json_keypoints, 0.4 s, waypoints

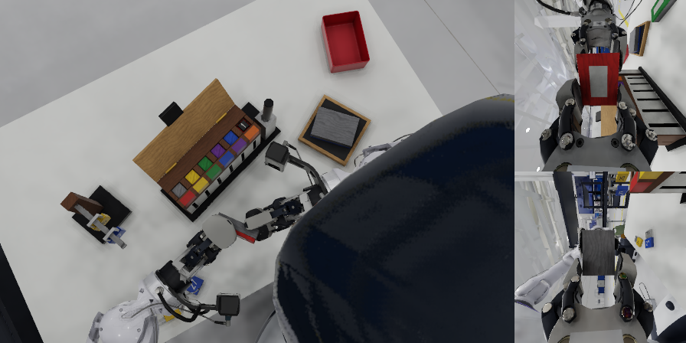R 321 47 184, 21 98 0, -1 0 -100, 57. L 342 80 185, 20 -98 -1, 0 1 -100, 57. Camera 260 71 1023, 16 -10 -98, -54 -84 0
{"right": {"points": [295.6, -70.2, 184.2, 321.5, 46.9, 222.8, 320.8, 47.2, 146.1]}, "left": {"points": [318.4, 197.5, 185.6, 341.7, 80.0, 146.4, 342.0, 79.6, 223.3]}}

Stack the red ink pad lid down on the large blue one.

{"right": {"points": [296.7, -70.3, 185.2, 321.9, 47.1, 202.4, 322.0, 46.9, 167.1]}, "left": {"points": [318.5, 196.7, 185.8, 341.7, 79.0, 138.8, 342.0, 78.9, 232.3]}}
